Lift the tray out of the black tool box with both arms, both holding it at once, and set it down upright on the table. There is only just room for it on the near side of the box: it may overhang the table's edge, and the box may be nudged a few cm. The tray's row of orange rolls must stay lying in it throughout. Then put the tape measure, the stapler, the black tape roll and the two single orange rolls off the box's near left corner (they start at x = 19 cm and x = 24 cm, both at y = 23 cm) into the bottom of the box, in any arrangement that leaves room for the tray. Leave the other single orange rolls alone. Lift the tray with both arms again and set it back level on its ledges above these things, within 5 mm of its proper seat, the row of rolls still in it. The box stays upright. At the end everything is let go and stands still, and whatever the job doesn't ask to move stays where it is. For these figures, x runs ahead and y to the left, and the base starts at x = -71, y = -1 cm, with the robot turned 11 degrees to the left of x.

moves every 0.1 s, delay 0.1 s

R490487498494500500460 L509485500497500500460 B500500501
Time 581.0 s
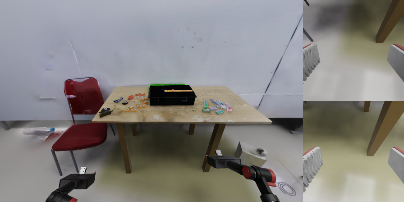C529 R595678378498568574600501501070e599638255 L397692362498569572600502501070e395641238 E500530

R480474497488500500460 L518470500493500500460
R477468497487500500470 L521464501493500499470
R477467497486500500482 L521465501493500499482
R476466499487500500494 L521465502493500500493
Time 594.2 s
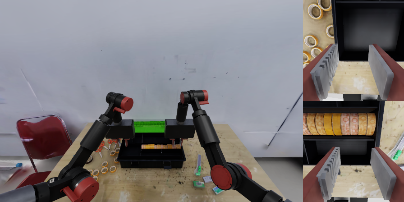C529 R531635368500600508600500500032e551591303 L459634367500600508600500501031e438597305 E500530

B518492500
B518492501
B517492501
B517492500
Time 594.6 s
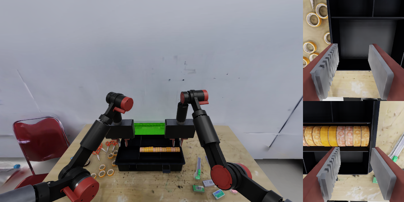C529 R533634366500600508600500499032e553590301 L461633366500600508600500500031e439596304 E500530

B517493500
B518493500
B518493501
B518492501
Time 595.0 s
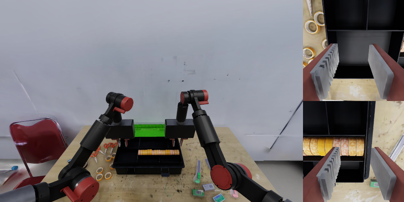C530 R534634368500600508600500499032e553590302 L461633368500600508600500499031e440596307 E500530

B518492500
B518492500
B518492501
B513494501
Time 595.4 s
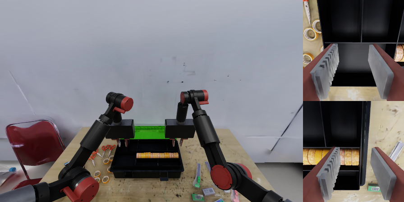C530 R536634366500600508600500501032e557590300 L464633364500600508600500501031e443595302 E500530

B508496500
hold
hold
hold
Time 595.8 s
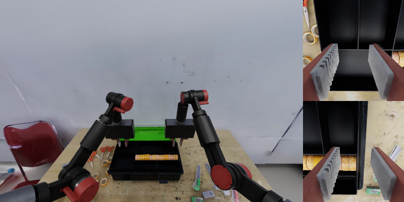C529 R532636365500600508600500499032e552592299 L460635364500600508600500499031e438598303 E504535

hold
E590610
E590610
E544563
E508515
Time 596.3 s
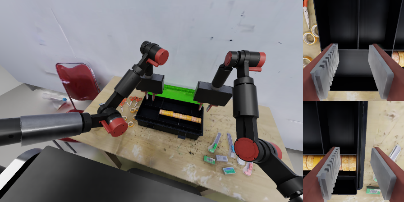C548 R566629349502600507596500470032e566585281 L497628370503600508596500471031e458590317 E517550

hold
hold
B505499500
B509498500
B513497500
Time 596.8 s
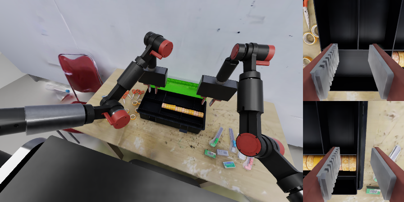C551 R570628347503600507595500468032e567584279 L501627370503600508595500468031e461590319 E518552

B511497500
B508498500
hold
hold
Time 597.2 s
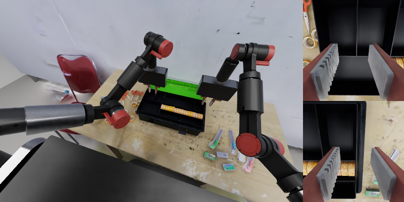C551 R570628348502600507595500470032e569585279 L501628369503600508595500470031e462590317 E518552

hold
hold
R500503499 L500504501499500500500
R500506499501500499500 L501508501498500501500
R500508498 L501509501498500501500
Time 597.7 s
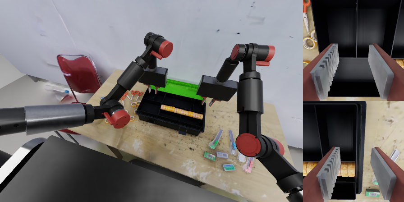C551 R570630348503600508595500469032e569586279 L501630369502600507595500470031e462590317 E518552

R500508498502500499500 L502508501498500501500
R500505499 L501505500
R500505499 L501505500499500500500
R500506499 L501508501
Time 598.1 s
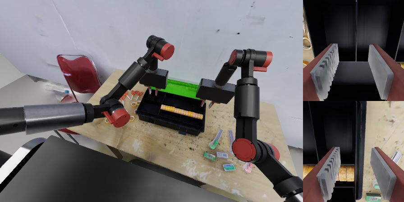C551 R570633347504599510595500469032e567590277 L502633370501600505595500470031e461589318 E518552

R500507498501500500500 L501508501498500500500e495499505
R500507498 L501509500e495498505
R500507499501500500500 L500509500499500501500
R500506499 L500507500
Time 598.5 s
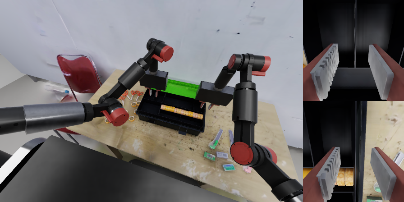C551 R571636346504599511595500469032e567592275 L502637370501600502595500470031e460590319 E518552

R500505499501500499500e504508497 L501506501499500500500
R500505499e504508497 L501506501
R499505499 L500506500499500501500
R500504500 L500505500
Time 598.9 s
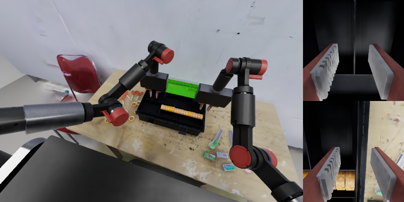C551 R570638346505599512595499470032e567595274 L502640370500600501595501470031e460589319 E518552

R500503500501500500500 L500504500
R500503499 L501503500
R500504499 L501504500
R500503500 L500504500
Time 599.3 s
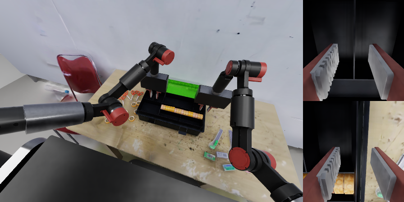C551 R570639346505599513595500470032e567596273 L503641370500600501595500470031e460589319 E518552

R500503500 L499504500e496501503
R500503500 L500504500e496500504
R500503500 L500504500
R500503500 L500504500
